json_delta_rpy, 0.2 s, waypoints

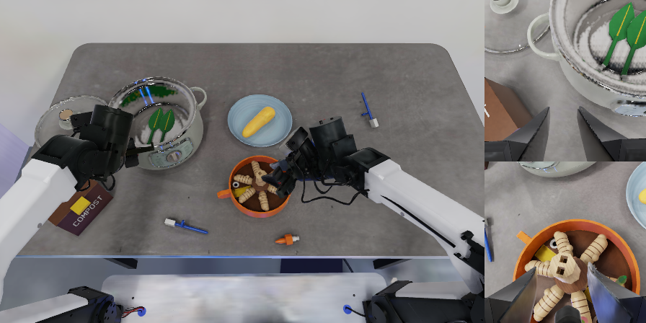R 293 -66 132, 25 68 -69, 78 -56 -27, 42. L 320 284 178, 52 29 -80, 31 -94 -14, 25. Camera -3 3 739, 47 0 -88, -2 -100 0

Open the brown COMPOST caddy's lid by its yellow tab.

{"right": {"position": {"x": -0.4, "y": 0.7, "z": -3.6}, "rotation": {"roll": -8.8, "pitch": 6.6, "yaw": -3.6}, "grip": 0.48}, "left": {"position": {"x": -30.5, "y": 13.7, "z": 5.6}, "rotation": {"roll": 2.6, "pitch": -7.1, "yaw": 7.3}, "grip": 0.30}}
